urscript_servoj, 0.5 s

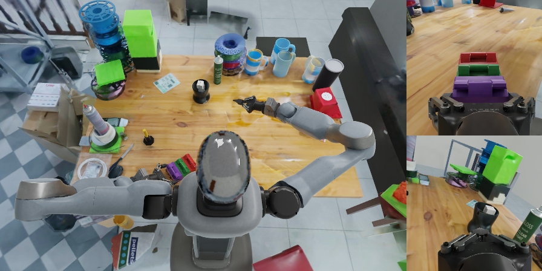R joints -133 -35 75 92 70 22 -17, 598 -109 193, 49 80 -35, 86 -39 33, 0. L joints 41 20 53 -132 -46 -21 5, 233 205 59, 46 -66 -59, -82 -57 0, 94. Camera -190 39 1229, 48 2 -88, 2 -100 -1
servoj([-2.3287, -0.6148, 1.3080, 1.6032, 1.2184, 0.3891, -0.3003]) # right
rq_move(255) # right
servoj([0.7102, 0.3411, 0.9239, -2.3071, -0.8009, -0.3746, 0.0845]) # left
rq_move(23) # left

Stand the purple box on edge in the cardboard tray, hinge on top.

servoj([0.7190, 0.2960, 0.9351, -2.2741, -0.7796, -0.3730, 0.0646]) # left
rq_move(124) # left
